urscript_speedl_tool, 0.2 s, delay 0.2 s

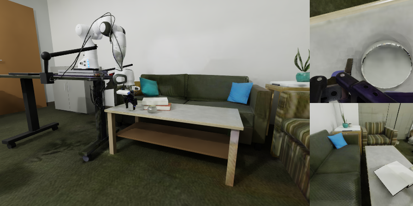R -217 316 1324, 0 100 1, -78 -1 62, 89. Camera 329, 0 19 98, 100 0 0

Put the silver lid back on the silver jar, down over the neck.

speedl(in_tool([-0.013, -0.005, -0.001, 0.00, 0.00, 0.00]), a=5)
rq_move(126)
